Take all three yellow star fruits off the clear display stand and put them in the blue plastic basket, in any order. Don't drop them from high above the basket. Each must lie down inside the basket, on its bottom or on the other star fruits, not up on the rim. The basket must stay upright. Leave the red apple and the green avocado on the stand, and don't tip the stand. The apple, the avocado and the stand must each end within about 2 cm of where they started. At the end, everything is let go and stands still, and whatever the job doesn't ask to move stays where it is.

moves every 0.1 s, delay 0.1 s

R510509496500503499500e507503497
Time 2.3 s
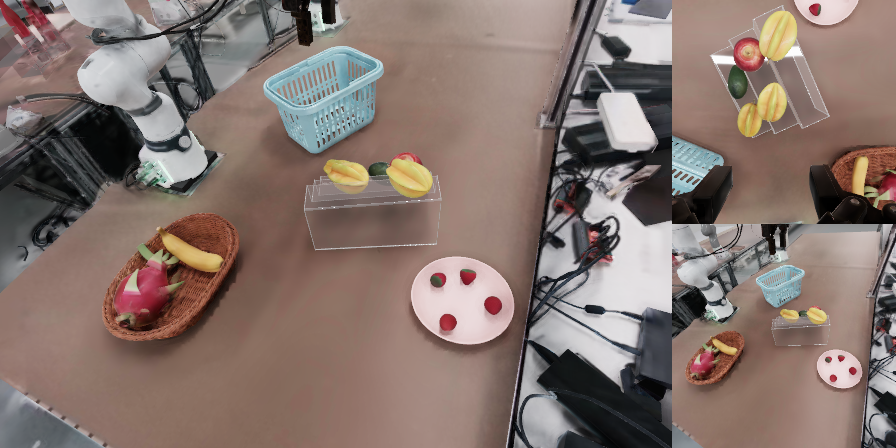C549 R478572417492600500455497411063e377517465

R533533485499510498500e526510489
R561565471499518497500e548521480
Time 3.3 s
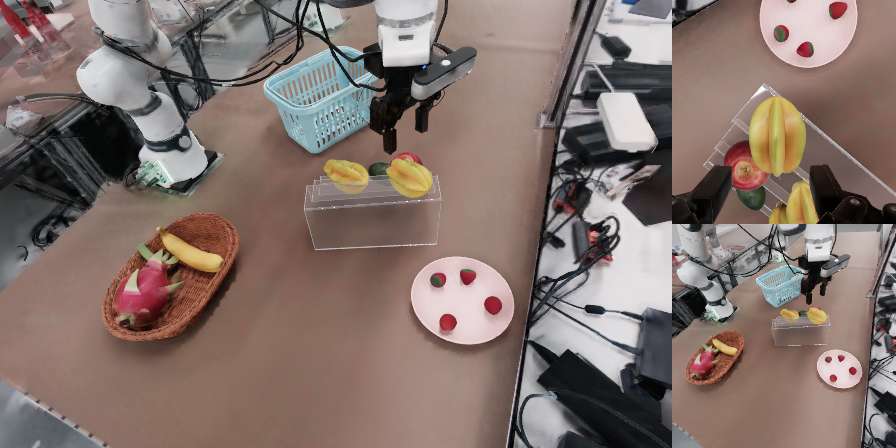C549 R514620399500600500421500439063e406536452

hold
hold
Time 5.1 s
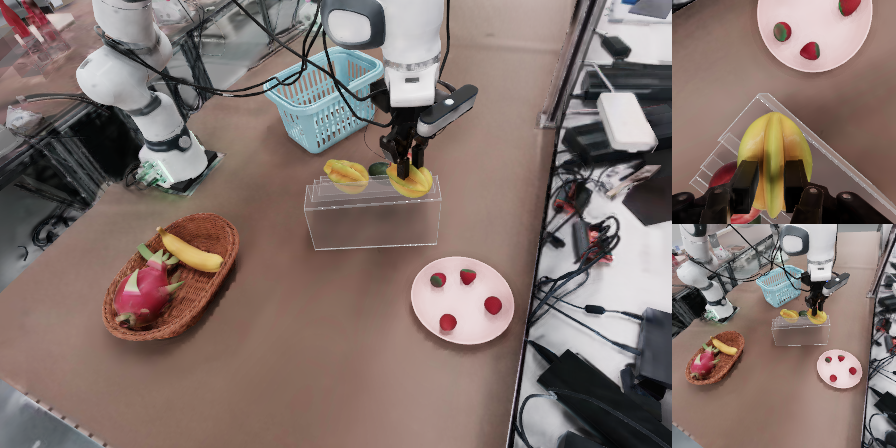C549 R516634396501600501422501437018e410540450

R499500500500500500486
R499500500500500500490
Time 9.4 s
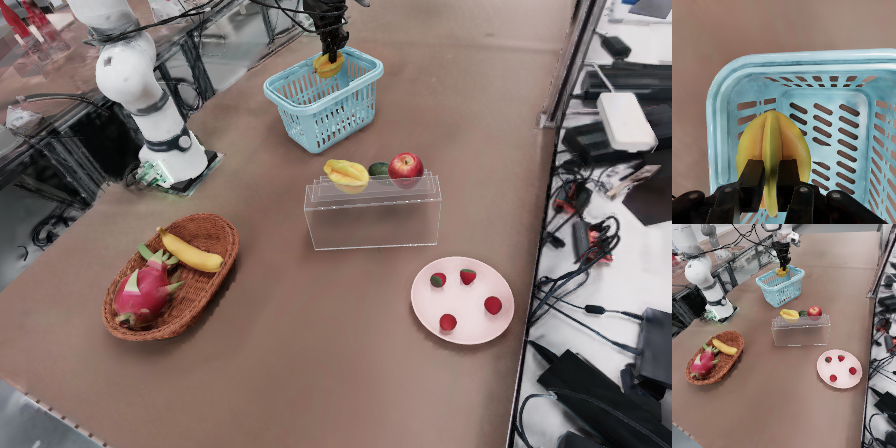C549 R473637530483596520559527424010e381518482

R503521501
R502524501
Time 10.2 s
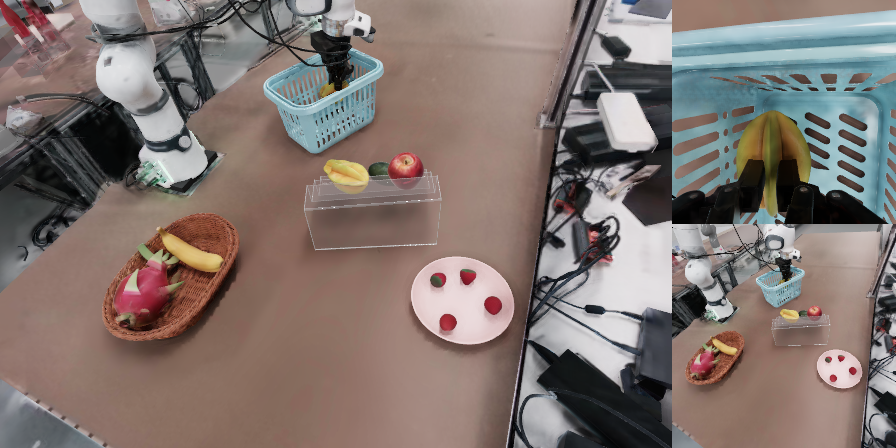C549 R474661530484596521559527423010e393524485

R503513503
R502508503
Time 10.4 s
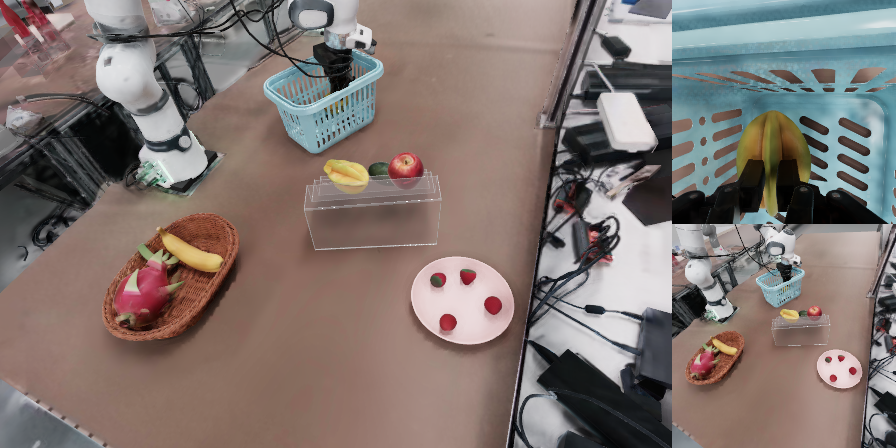C549 R475666530484596521559527423010e397526486

R500512501
R501512500
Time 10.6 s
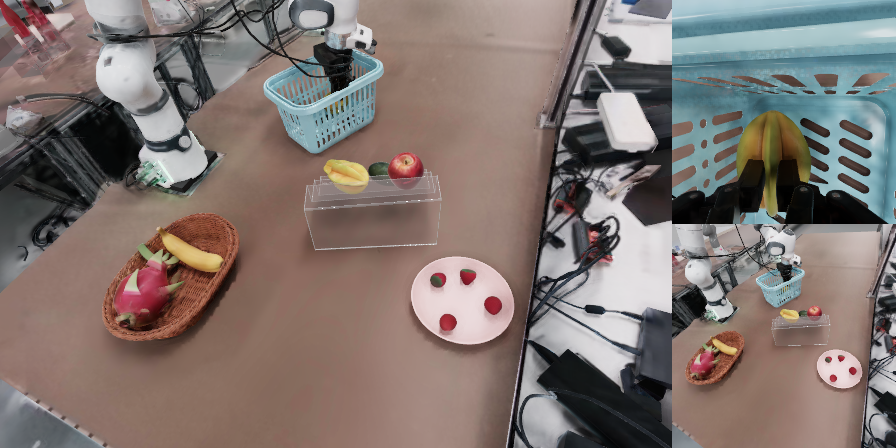C549 R475668530484596521559527423010e397526486

R501503501500500500525
R501499501500500500525
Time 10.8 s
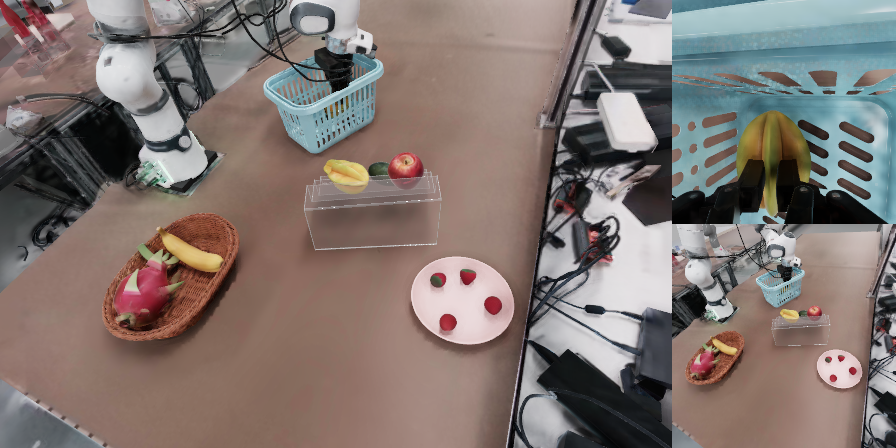C549 R475670530484596521559527423010e399527486

R500499501500500500524
R499500500500500500518
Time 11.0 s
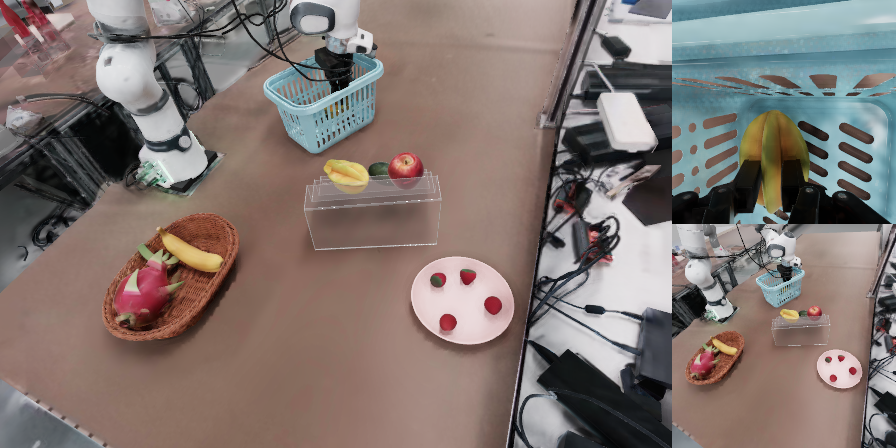C549 R475670530484596521559527423020e399527486

R499498500500500500511
R500497500500500500505
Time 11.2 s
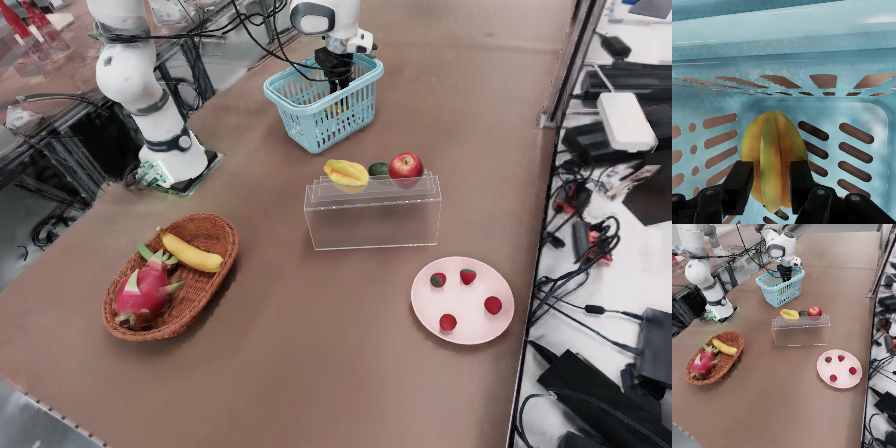C549 R475670530484596521559527423032e399527486

R499474499
R497452497
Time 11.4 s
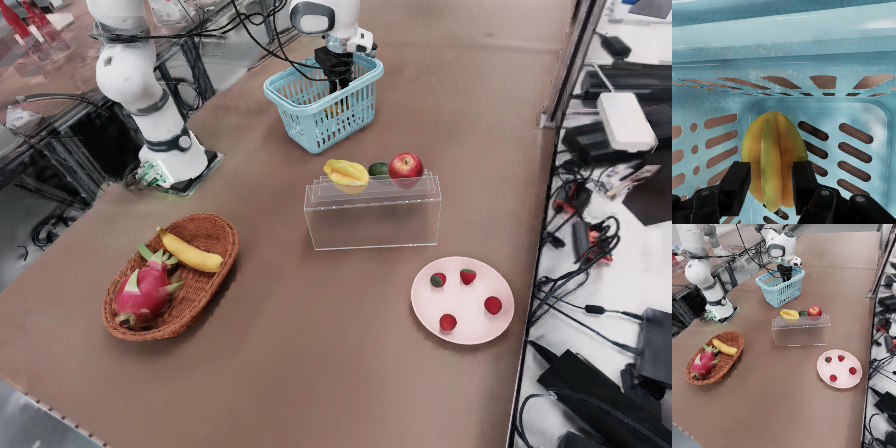C549 R475668530484596521559527423035e397526486

R495436495
R494439494
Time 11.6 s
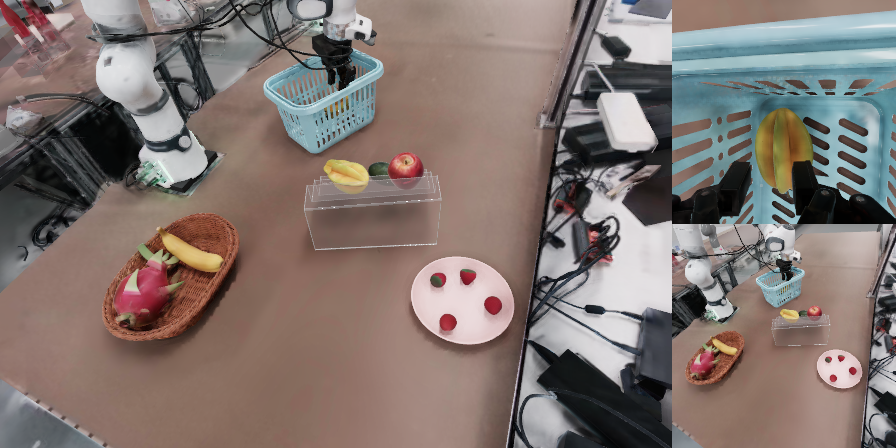C549 R475657530485596522559527424035e391523485

R496446495
R498444496
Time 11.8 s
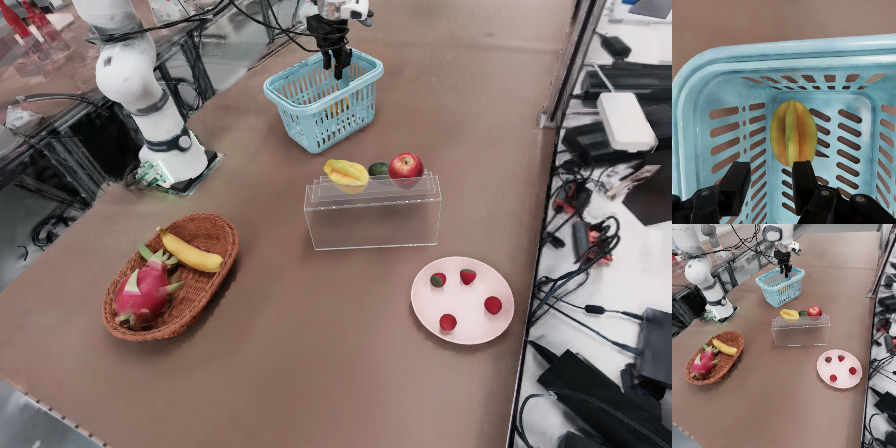C549 R474644529485596522559527424035e384519483

R498442487498506501500
R499445478497511501500
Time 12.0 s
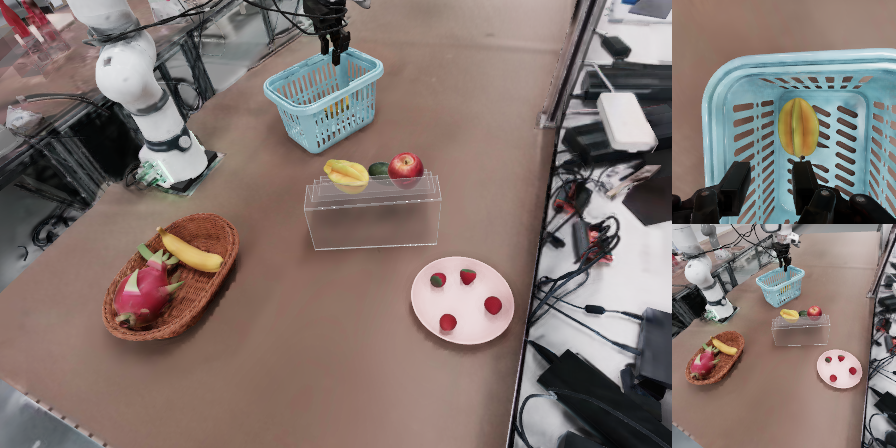C549 R474632528485596522557527422035e378517482

R500471482497507500500
R500493494
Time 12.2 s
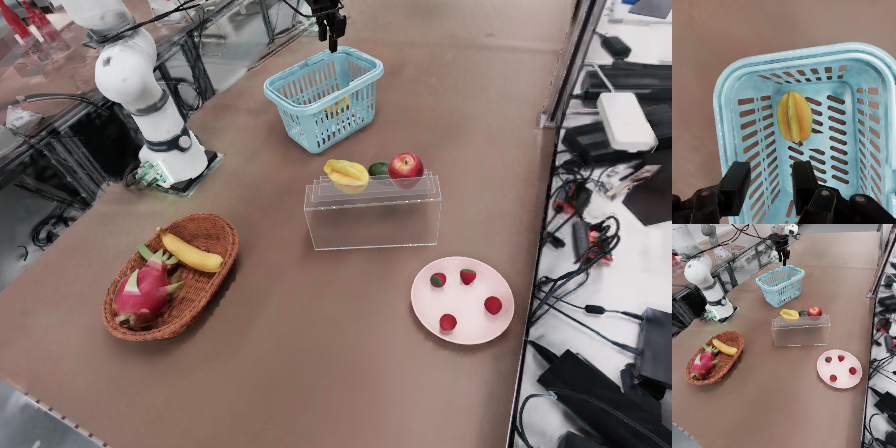C549 R474621524486597521551525418035e373516480

R500507503
R502503500
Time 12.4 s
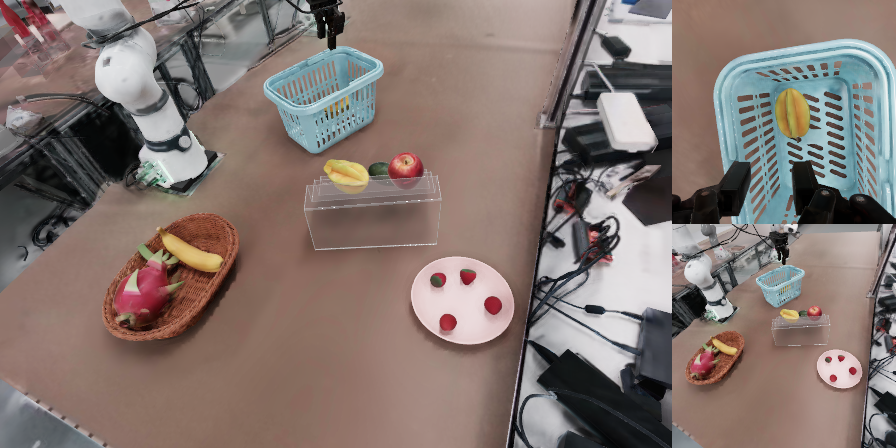C549 R474621524486597520551525417035e372516480

R500498498
hold
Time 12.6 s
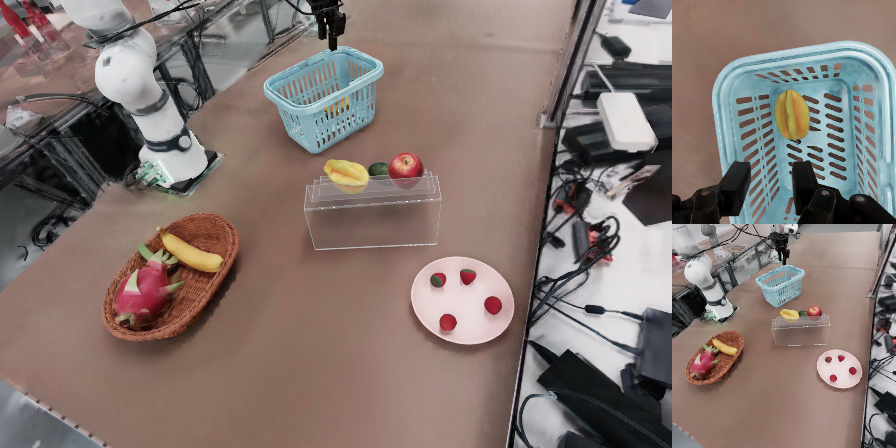C549 R474622524486597520551525417035e373516480

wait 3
R505501489499504500500e502500499
R518506460497515500500e505501495
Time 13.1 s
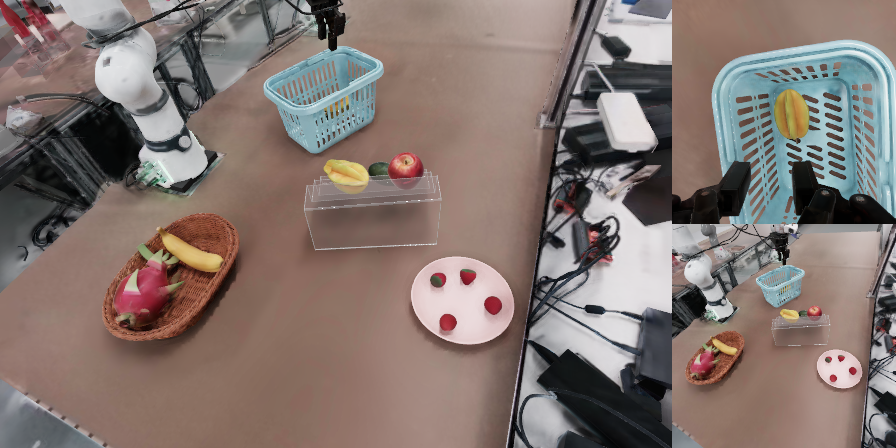C549 R474622523486597520550524417035e373516480

R531512419494528500500e509502490
R535518384492538500500e513503485
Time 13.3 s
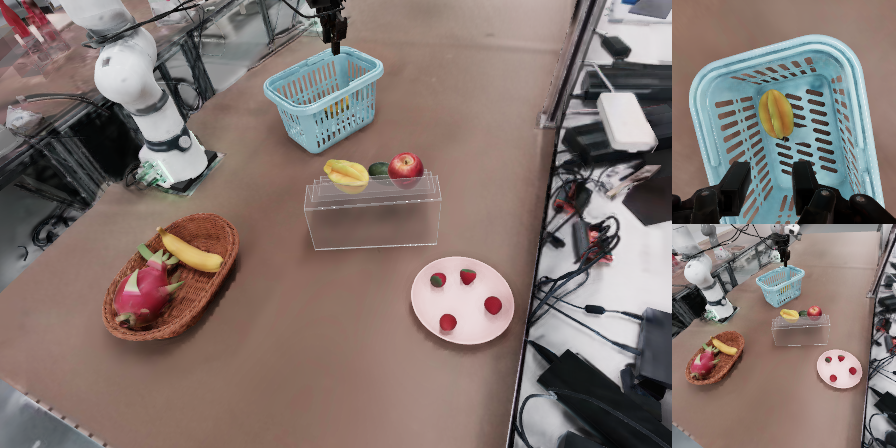C549 R479623512489598519536522409035e374516478

R527520364490543500500e513503482
R513518357490545500500e510503480
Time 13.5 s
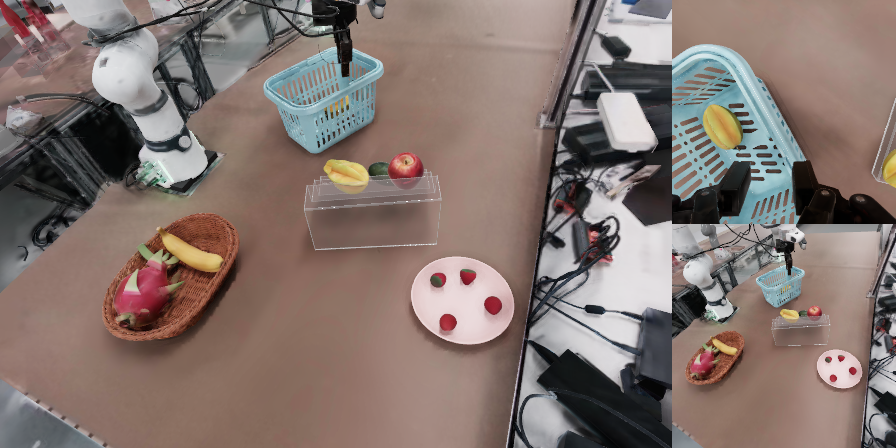C549 R485627485495599515506516401035e376516475

R496517361490544500500e507503480
R485515377491539500500e505503481
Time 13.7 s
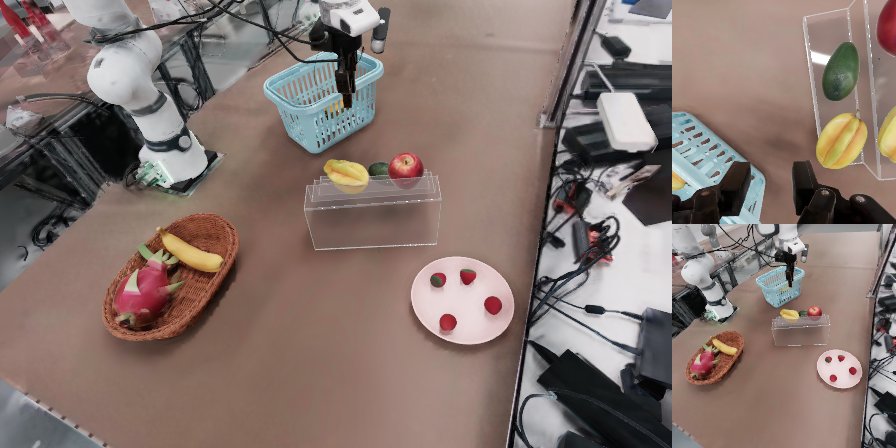C549 R487630454499600509472509404035e378517471

R480512405492530500500e503503485
R487507446495517500500e502502491
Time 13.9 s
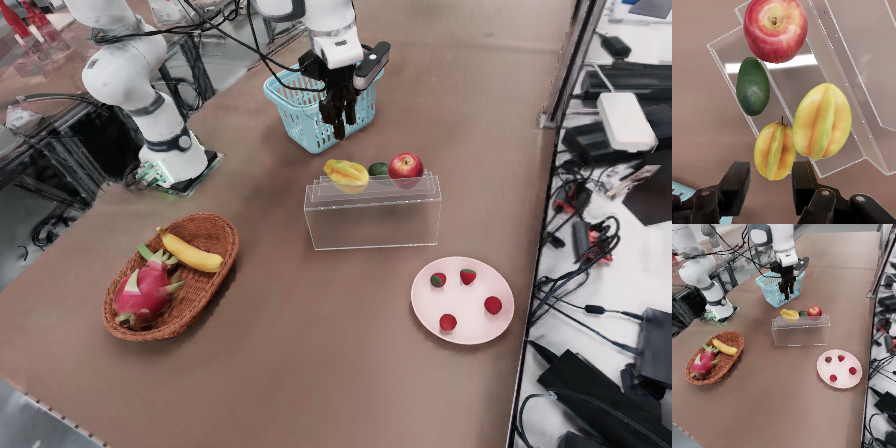C549 R483633429500600503447503415035e378518467

R496502483498506500500e502501498
R502501501
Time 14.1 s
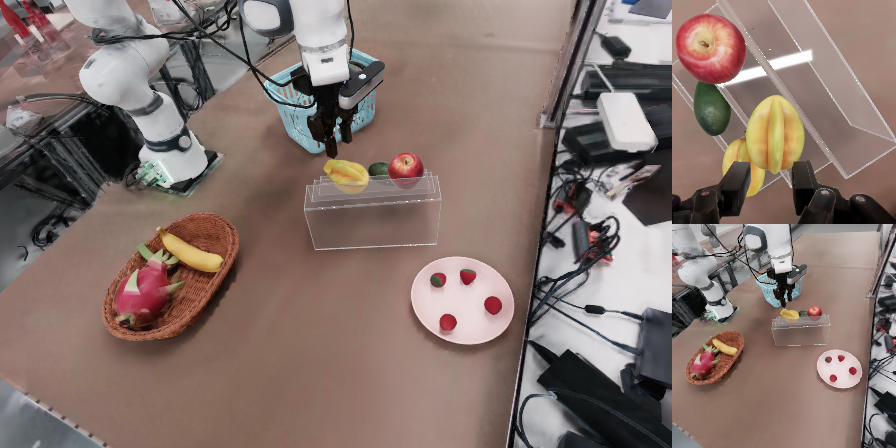C549 R480634420500600500439500421035e379518465

R502500502
hold
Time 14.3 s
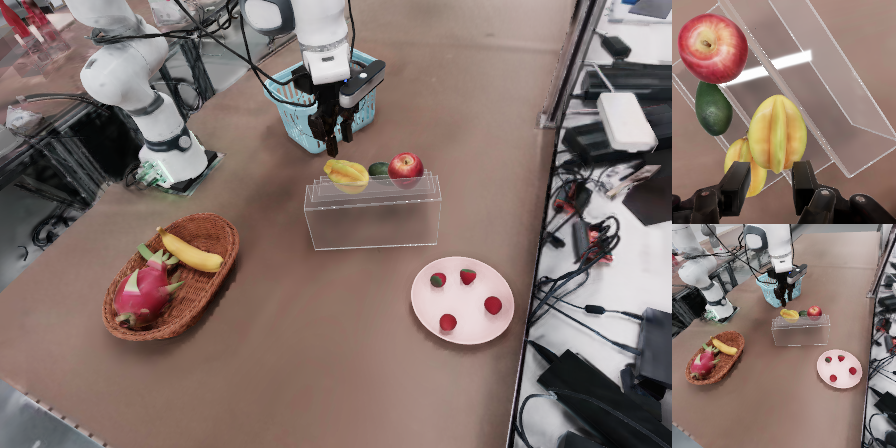C549 R480634420500600500439500421035e379518465

hold
hold
